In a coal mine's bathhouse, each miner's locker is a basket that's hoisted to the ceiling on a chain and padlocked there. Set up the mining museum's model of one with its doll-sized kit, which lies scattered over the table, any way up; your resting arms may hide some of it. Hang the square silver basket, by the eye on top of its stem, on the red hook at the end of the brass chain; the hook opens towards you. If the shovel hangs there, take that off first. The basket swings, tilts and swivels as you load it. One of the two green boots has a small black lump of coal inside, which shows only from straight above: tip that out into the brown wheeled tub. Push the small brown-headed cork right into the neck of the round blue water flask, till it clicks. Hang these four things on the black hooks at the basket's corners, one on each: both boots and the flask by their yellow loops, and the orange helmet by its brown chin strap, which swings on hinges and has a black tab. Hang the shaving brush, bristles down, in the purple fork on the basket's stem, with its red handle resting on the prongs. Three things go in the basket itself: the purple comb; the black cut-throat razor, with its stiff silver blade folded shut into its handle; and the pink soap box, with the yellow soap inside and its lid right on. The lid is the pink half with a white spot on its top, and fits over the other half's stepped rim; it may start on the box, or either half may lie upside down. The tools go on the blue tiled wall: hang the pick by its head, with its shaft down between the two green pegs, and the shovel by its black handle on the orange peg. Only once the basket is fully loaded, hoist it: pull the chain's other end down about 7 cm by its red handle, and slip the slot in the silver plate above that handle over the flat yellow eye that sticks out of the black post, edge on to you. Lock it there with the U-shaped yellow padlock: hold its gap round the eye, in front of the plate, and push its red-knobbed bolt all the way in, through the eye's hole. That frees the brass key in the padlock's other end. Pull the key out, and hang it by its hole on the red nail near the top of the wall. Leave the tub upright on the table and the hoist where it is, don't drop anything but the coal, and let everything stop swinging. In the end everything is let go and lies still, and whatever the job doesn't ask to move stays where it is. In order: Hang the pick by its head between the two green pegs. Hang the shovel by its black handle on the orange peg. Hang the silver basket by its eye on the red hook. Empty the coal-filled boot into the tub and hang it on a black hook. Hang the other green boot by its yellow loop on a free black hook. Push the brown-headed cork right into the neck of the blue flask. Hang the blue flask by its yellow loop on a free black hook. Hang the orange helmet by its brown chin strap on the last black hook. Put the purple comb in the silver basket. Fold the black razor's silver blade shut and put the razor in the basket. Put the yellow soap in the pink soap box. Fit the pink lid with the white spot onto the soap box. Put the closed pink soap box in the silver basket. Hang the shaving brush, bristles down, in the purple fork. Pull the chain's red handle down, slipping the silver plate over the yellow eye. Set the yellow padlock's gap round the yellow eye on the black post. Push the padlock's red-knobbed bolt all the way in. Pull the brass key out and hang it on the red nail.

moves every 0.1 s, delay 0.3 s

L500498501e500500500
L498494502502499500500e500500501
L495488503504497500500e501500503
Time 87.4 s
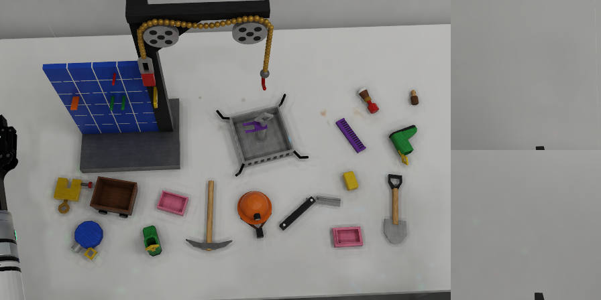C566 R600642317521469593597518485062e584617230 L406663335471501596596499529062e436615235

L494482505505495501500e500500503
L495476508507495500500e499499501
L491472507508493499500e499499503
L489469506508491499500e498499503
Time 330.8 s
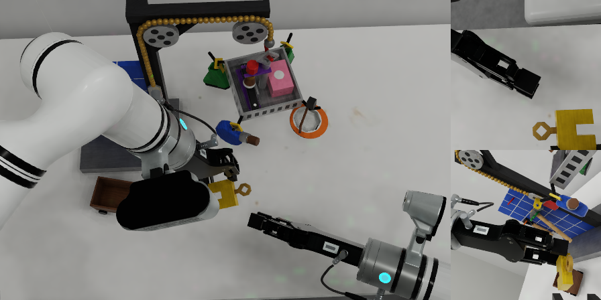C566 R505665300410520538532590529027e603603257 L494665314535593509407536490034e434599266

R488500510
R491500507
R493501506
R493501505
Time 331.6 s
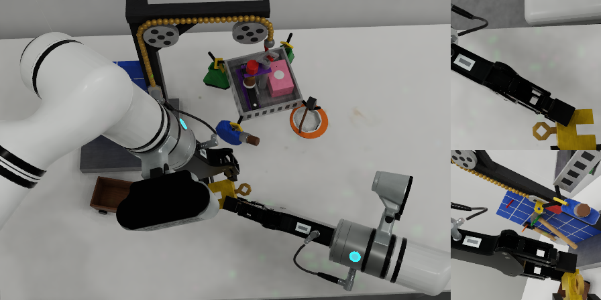C566 R498666305409519537531591529028e596605261 L494665314535593509407536490034e434599266

R499500502
R499500502499500500472
R498500502499500500472
R499500502500500500484
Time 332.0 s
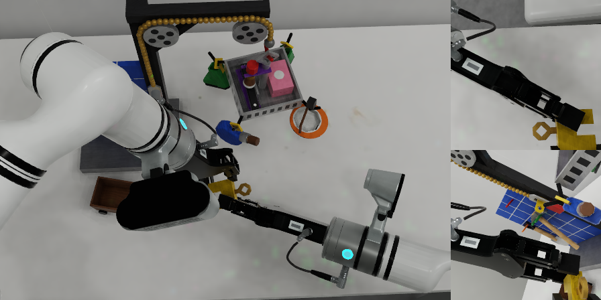C566 R496667306409519537531591529028e594606262 L494665314535593509407536490034e434599266

R499499501500500500489
R500499501500500500489
R500499501500500500489
hold
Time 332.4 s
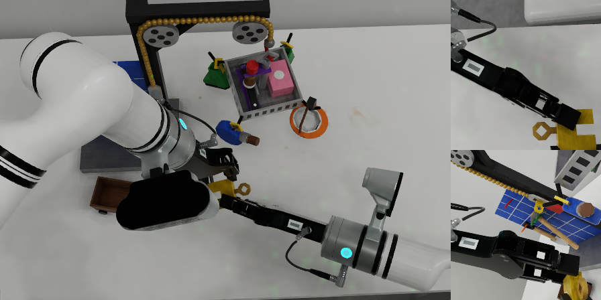C566 R496667306409519537531591528012e594606262 L494665314535593509407535490034e434599266

hold
L501500500500500499514
L501500500500500499510
L500500500500500500507
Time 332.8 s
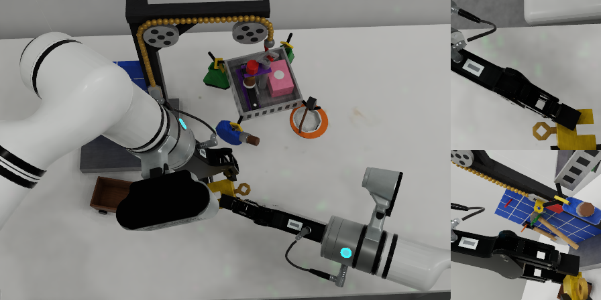C566 R496667306409520537531591528012e594606262 L494665314535593509407535490034e434599266

hold
hold
hold
L497493499
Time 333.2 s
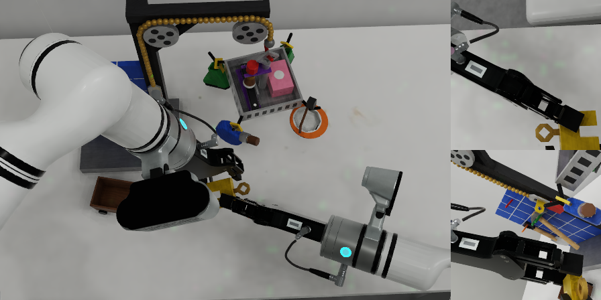C566 R495667306409519537531591528012e594606262 L495665314535593509407536490043e434599266

L494486499
L492480500
L491478499
L492479499
L492481499
L495489500
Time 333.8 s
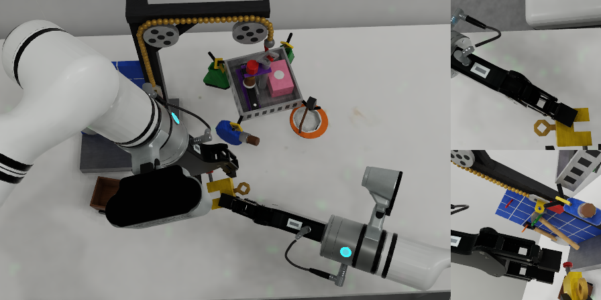C566 R495667306409519537531591528012e594606262 L493659313535593509407536490043e432598267

L498497501
L499500500
hold
R491501502506498491490 L493500504508516500460
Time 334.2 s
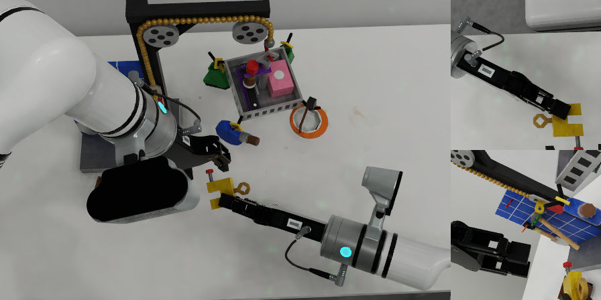C566 R495667306409519537531591528012e594605262 L490653313535593509407536490043e430596268

R481502504512495482490 L487500508516532500460
R476501504514492478490 L481500511519536501469
R477503504514492477490 L481500511520536502489
R477503503513490477490 L482500511520536502500
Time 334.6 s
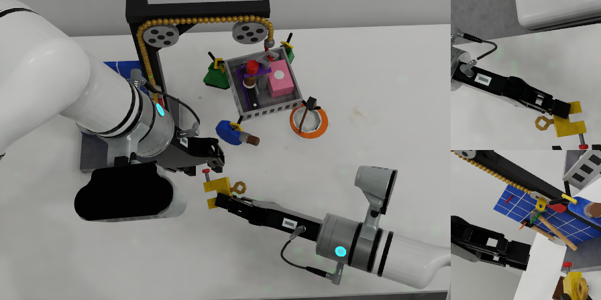C566 R493667307410525537538586535012e595605263 L489653313537592511407536510021e428595267

R475504501511489478490 L482500510520535503500
R473503501513487478490 L481500511521534503500
R472501501515486478490 L481500511521535504500
R473500502518484478490 L481500511521534505500
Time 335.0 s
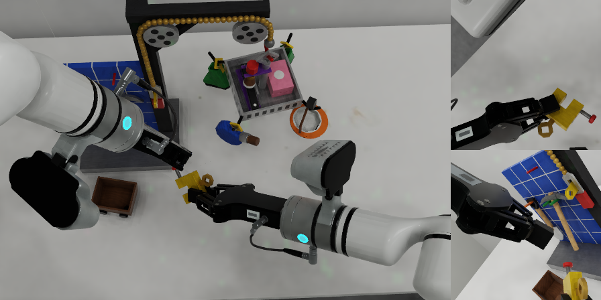C566 R484668310417545534556560557012e595603265 L483653318541590516428521567000e420593264

R473499503520483479490e466489530 L481500510522533505500
R475498505523482479490e466484531 L481501510522533505500
R477498506526480479490 L481501510522533506500
R479498506526480480490 L481501510523533507500
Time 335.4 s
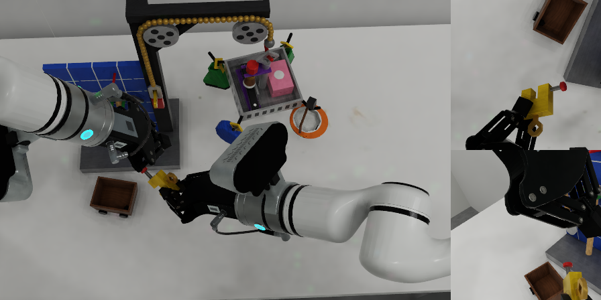C566 R474669311428562531556525579012e584604269 L476652322545587522474490596000e414591260

R481498506527481480490 L481501510523533507500
R485496508527483481490 L481501510523532507500
R487495508527483482490e468483512 L481500511524531508500
R494492511526487484490e475485510 L481500510524530509500
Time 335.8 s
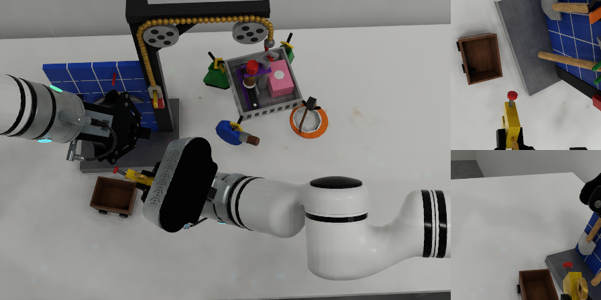C566 R466668314437568538533480592012e571598279 L469652326548583527527457586000e409589256

R499488515526489486490 L482500510524530509500
R506487515524494491490 L482500510525530509500
R512486516522497496490 L482500511525530509500
R517486516521500498490 L481501510525529510500
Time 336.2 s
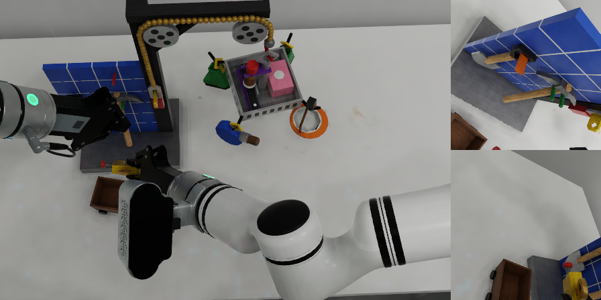C566 R463666319444565551506441581012e561593282 L463652329551580532568440542000e406588252

R519485518521502498490e503507495 L482500511526528511500
R518485516520502498490e499505495 L489501506514515506500
R516483516520501497490 L497501501503502501500
R509491508511501499490
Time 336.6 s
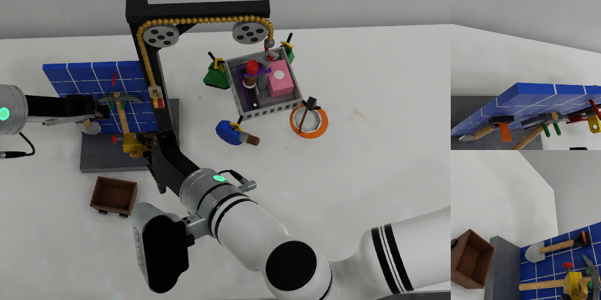C566 R469660326446549568500419558012e561596280 L456652334554576537584448483000e405589250

R502497501503501500490
R498500498
hold
hold
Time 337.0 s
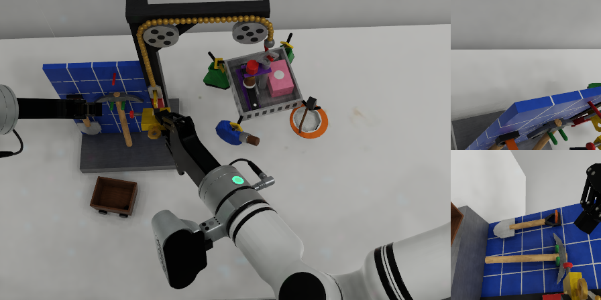C566 R474656332448535578500409541012e561598279 L454652334554575538584453473000e405589249

R499499499
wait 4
R499500503500499499490
R499501507500498499490
R500501510
R502500511
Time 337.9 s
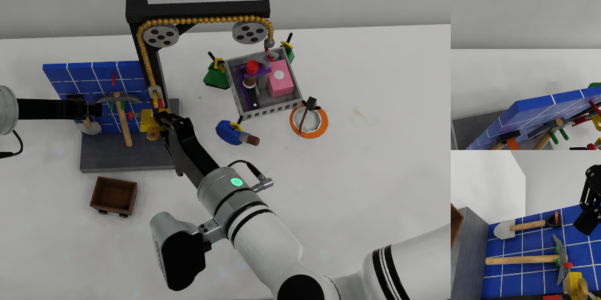C566 R474656331448535578500409541012e561598278 L454652334554575539584453473000e405589249

R500499507
R501499507
R501499508
R502500508
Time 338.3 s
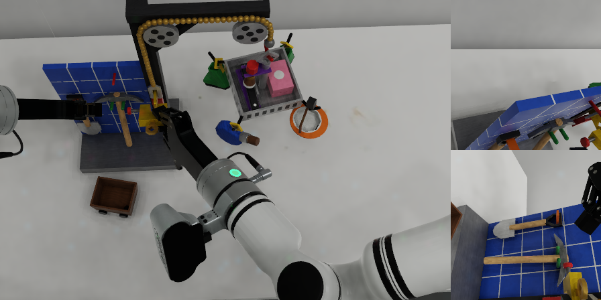C566 R473656334447535577498409541012e561597279 L454652334554575539584453473000e405589249

R502500505
R501500503
R501500502
hold
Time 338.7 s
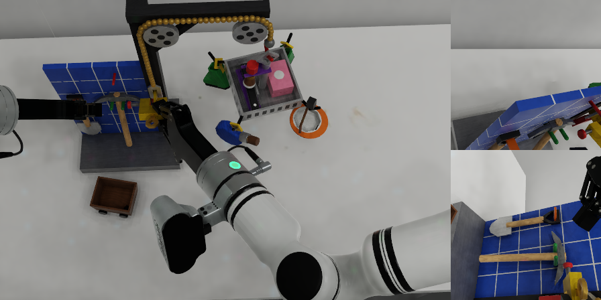C566 R473656336447535577498409541012e561596280 L454652334554575539584453473000e405589249

hold
hold
R501500502
R500500502
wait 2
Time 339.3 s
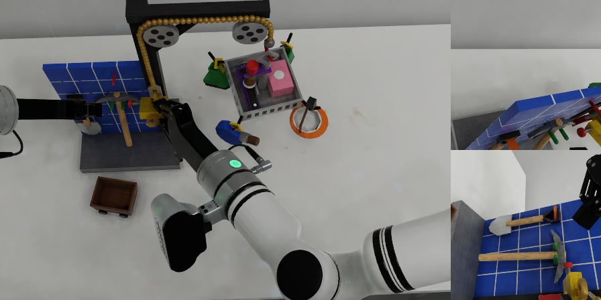C566 R473656337447535577498409541012e561596280 L454652334554575539584453473000e405589249

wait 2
L505506504500501499500
L510513508
L513516509
L514515509
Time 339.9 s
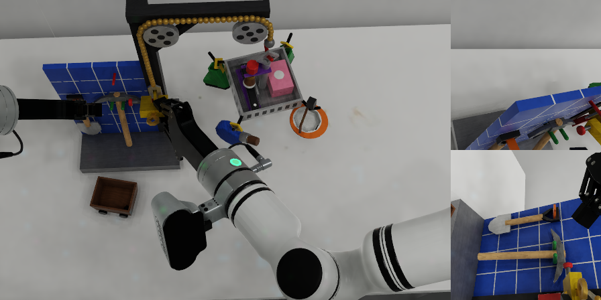C566 R473656337447535577498409541012e561596280 L454652335554575538584453473000e405590249

L512511506
L510506504
L508502502
L508501501
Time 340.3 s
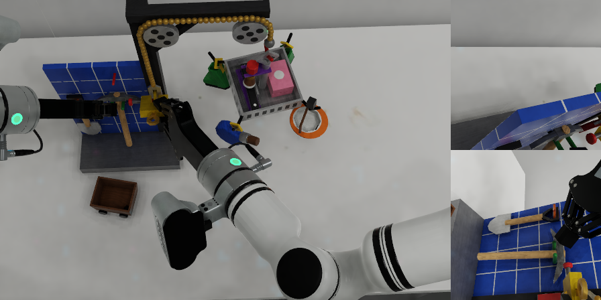C566 R473656337447535577498409540012e561596280 L458658338555574538583452472000e409592253

L508500501
L507499501
L507499501
L509499501
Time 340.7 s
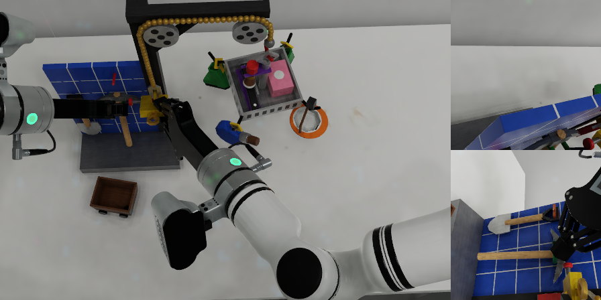C566 R473656337447535577498409540012e561596280 L461660338555574538583452473000e411593254

L512499501
L514499501
L515499501
L500500500500500500500
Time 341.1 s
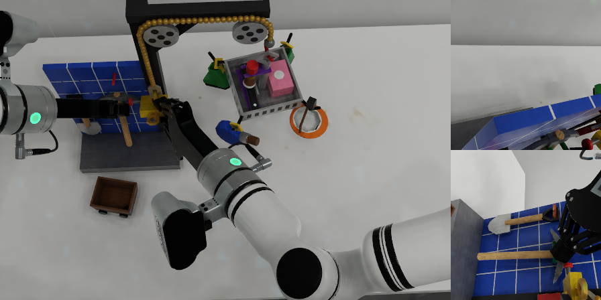C566 R473656337447535577498409540012e561596280 L462660339554575538584453473000e411593254

L500500500
L497499501
hold
hold
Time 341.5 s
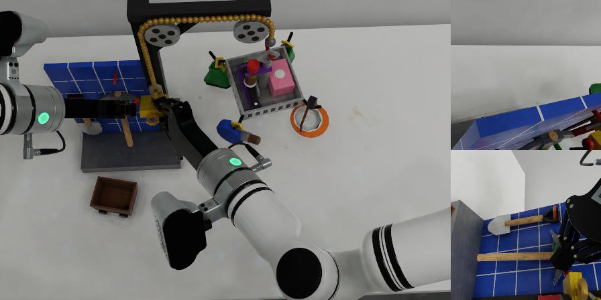C566 R473656337447535577498409540012e561596280 L463660339554575538584453473000e412594254

hold
L502499501501501499500
L504499501501502497500
L504499501
L503500500
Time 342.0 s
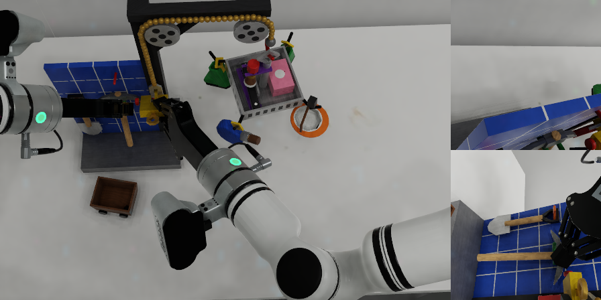C566 R473656337447535577498409540012e561596280 L463660339554575538584453473000e412593254

L504499500
L504499500
L505499500
L505499500
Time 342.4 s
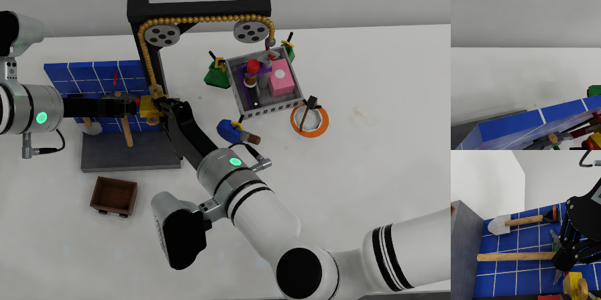C566 R473656337447535577498409540012e561596280 L464659339556574538583452472000e412594254

L504499501
L503499501
L500499500
L497498500
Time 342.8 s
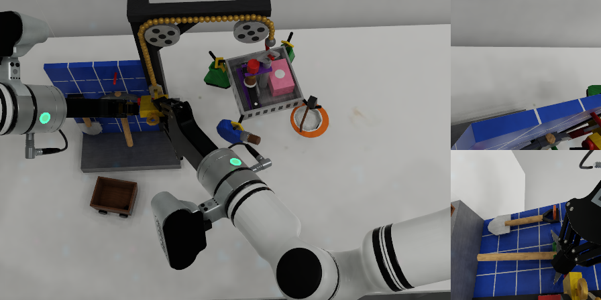C566 R473656337447535577498409540012e561596280 L465660339556574538583452472000e412594254

L495498500
L496499501
L497500500
hold
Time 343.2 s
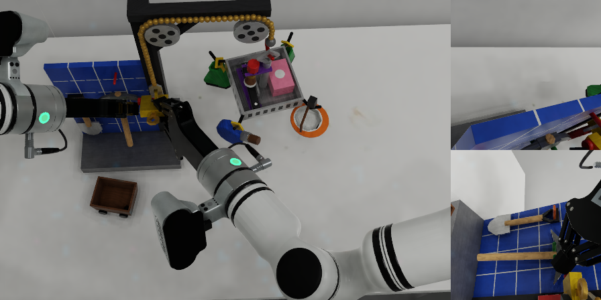C566 R473656337447535577498409541012e561596280 L465659339556573538583451471000e412594254

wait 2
R501500501501500500515 L496496497
R500500500501500500515 L493493494500500501500
R500500500500500500513 L490490490
L488489488
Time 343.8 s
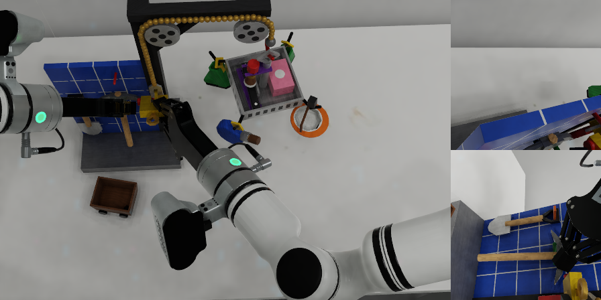C566 R473656337447535577498409540012e561596280 L464659339556573538583451471000e412594254

R504500496 L487489487
R507500493 L487488487
R505501495 L492493492
R507500495 L496498497
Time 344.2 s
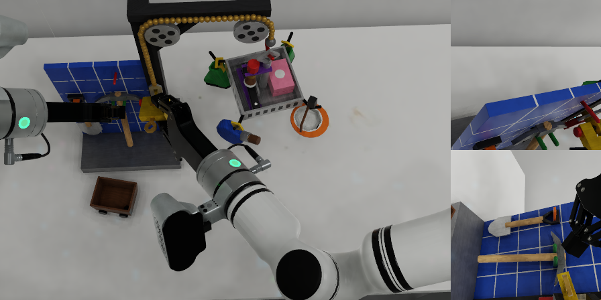C566 R473656336447535577499409541026e561596280 L460654334556574538583452471000e408592250

R510500493
R509501494
R508500497
R508500497
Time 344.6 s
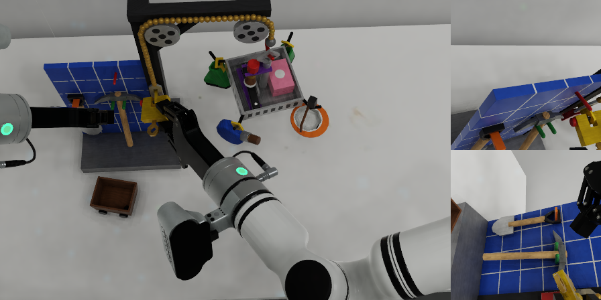C566 R475656334447535577499409541026e563597280 L458653332556574538583452471000e406591247

R509500498
R508500498
R508500498
R508501498
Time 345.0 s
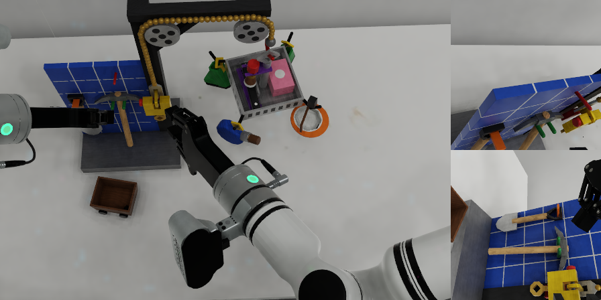C566 R478656332447535577499409541026e566597280 L458653332556574538583452472000e406591247

R506500499
R503500500e500497503
hold
hold
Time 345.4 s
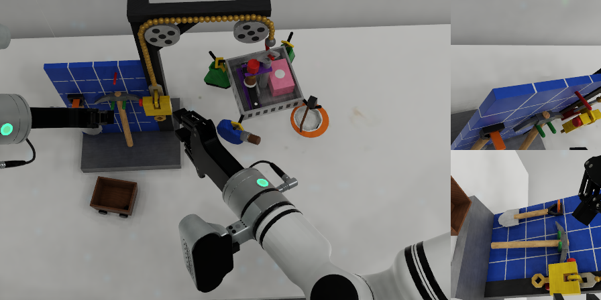C566 R481656331447535577498409540026e568597280 L458653332556574538583452472000e406591247

R502500501
R502500501
hold
hold
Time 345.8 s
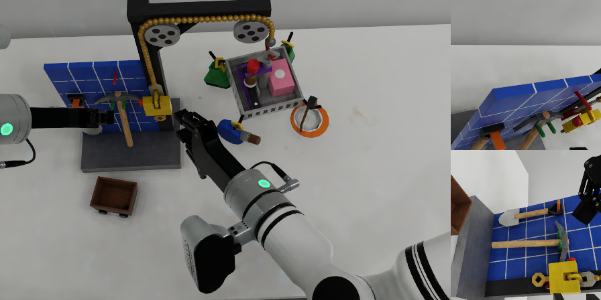C566 R481656331447535577499409540026e568597280 L458653332556574538583452472000e406591247

hold
R508504490499497503500 L507503499500495505529
R517507481497494505500 L513506498500489510529
R529514471496491506500 L518506498503490512522
R536514466495490509500 L517505500504490513505
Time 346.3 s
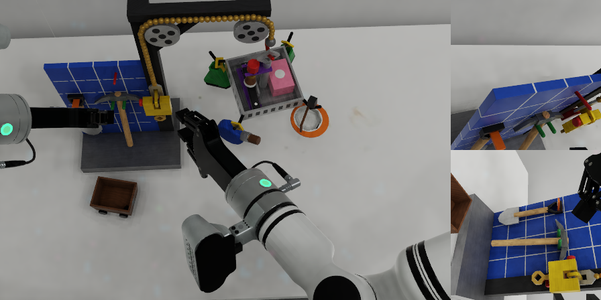C566 R482656330446534577499409541026e570597280 L458653332554575539584453474003e406592247

R544517465491491510500 L518505499504489513500
R548515468489493510500 L520504500505490512500
R554514476485498509500 L521505499505490512500
R556512481481502510500 L521506499506490511500
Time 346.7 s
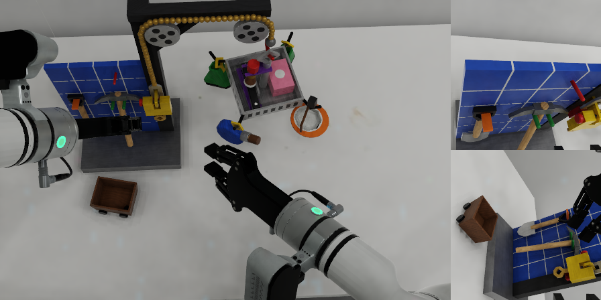C566 R493661318433533566505413549026e584596278 L463656331533582547594468491027e409594247

R558509485480505510500 L519507500509493510500
R558511484479505509500 L515510500512495509500
R559510485479505508500 L510512500514498508500
R558509486480505508500 L505514500515500507500
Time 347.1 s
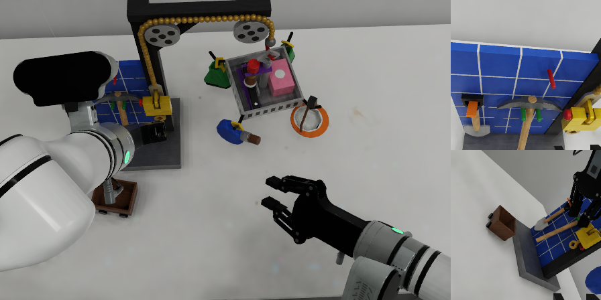C566 R517667307426538555520434572026e601589275 L470660331508581558599487506028e422603250

R559503493479509508500 L501514501516501507500
R559498499477513507500 L499515501517501507500
R557489510478517506500 L499509500510501504500e501503491
R553483517480519505500e516459499 L500504499502501502500e497498505
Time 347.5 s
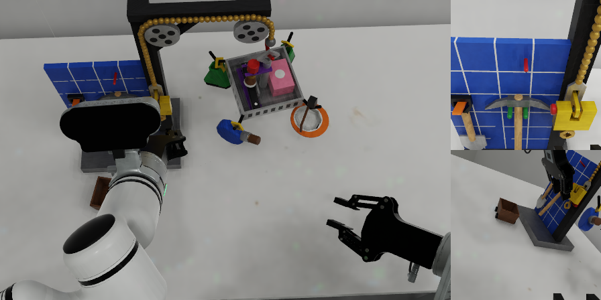C566 R537670302426545549533461586026e610582273 L472664332499569572600496506028e428610245

R543483518484517503500e513463499 L499498503
R535487515488514502500
R518493509494507501500
R507498503
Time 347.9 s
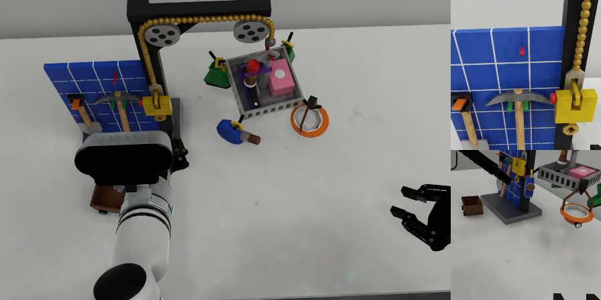C566 R559666307434555550557494582026e616570273 L472667332496561579600500505028e429611240

hold
hold
hold
hold
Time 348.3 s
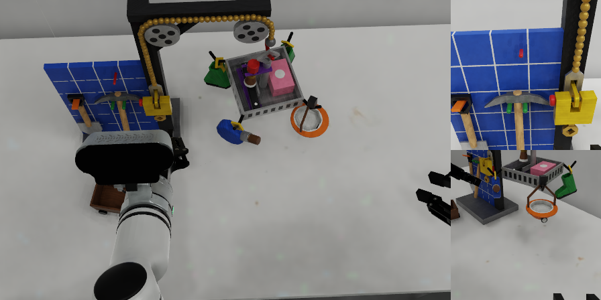C566 R565663310438558552565501576026e617563273 L472666332496561579600500505028e430612240

L500501505507500500500
L500502510513500500500
L500505510511500500500
L501504510508500500500
L501503509506500500500e503499508
L501503505503501500500e500497511
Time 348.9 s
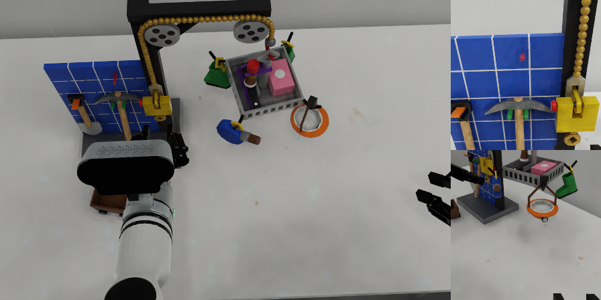C566 R565663310438559552564501577026e617563273 L472667335496551586600500505028e431612238

L500500506
L499501507
L501503507
L501503506
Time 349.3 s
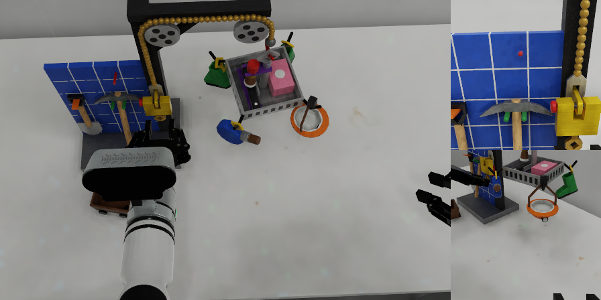C566 R565663310438559552564501577026e617563273 L472668337496546589600499505028e432612240

L501501503e501498508
Le500498507
L499499502500500500479
L500500502500499500479
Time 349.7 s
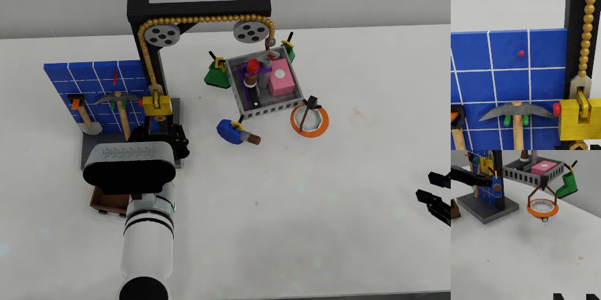C566 R565663310438559552564501577026e617563273 L472669340496545589600500504028e432612242

L500500501500499500487
L501500500500500500492
L500499500501500500492
L500499500501500500492
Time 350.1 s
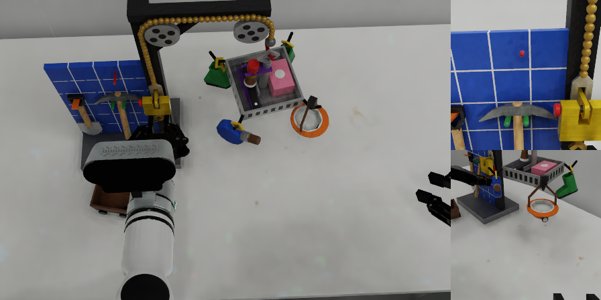C566 R565663310438559552564501577026e617563273 L472670340496546589600500505016e432612243

hold
hold
hold
L500504500
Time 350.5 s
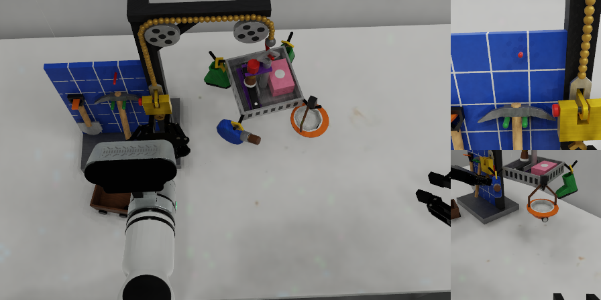C566 R565663310438559552564501577026e617563273 L472669340496545589600500505016e433612243

L500508500
L501509500
L502509499
L502504500e500497508
L502502499e498497508
